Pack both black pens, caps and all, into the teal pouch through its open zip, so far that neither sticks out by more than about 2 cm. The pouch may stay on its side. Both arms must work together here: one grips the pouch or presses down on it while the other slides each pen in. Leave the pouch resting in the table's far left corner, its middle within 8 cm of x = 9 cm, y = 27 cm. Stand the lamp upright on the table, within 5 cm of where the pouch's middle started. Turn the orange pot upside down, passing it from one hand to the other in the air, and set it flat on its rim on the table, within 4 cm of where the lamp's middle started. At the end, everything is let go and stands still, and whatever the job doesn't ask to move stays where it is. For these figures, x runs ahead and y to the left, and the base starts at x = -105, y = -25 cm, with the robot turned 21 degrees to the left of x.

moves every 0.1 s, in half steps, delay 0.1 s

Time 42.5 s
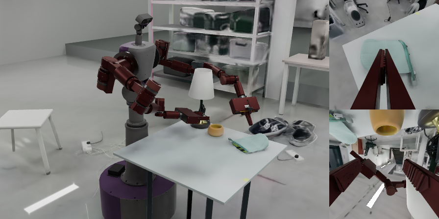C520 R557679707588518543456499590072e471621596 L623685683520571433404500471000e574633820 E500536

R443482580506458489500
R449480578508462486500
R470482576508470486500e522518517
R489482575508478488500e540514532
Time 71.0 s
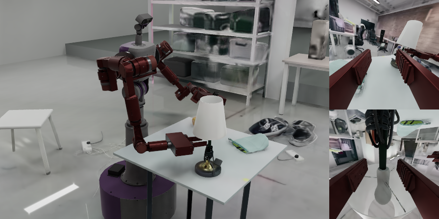C520 R543671602596502527473500596050e461580592 L578659697524500403406476477039e546681859 E500536

R430502480e484502491
R454502486
R473502491
R488502496
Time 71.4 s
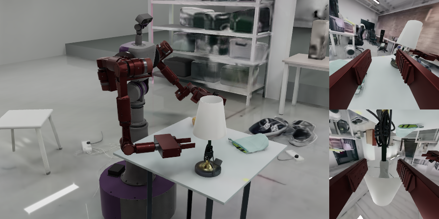C520 R530671598596502527473501596050e456580590 L578659697524500403406476477039e546681859 E500536

hold
hold
hold
hold
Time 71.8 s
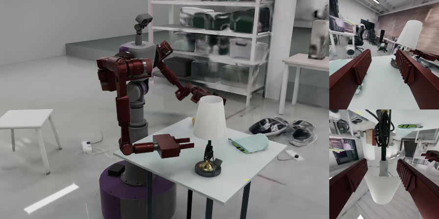C520 R529671598596502527473501596050e456580589 L578659696524500403406476477039e546681859 E500536

hold
hold
hold
hold
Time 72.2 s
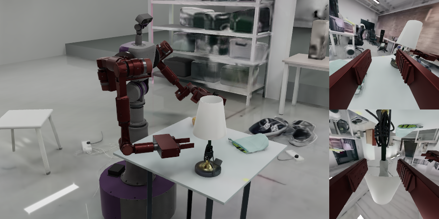C520 R529671598596502527473501596050e456580589 L578659696524500403406476477039e546681859 E500536

hold
hold
hold
hold
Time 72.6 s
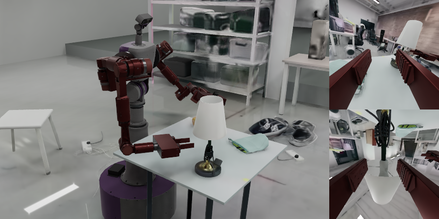C520 R529671598596502527473501596050e456580589 L578659696524500403406476477039e546681859 E500536

done
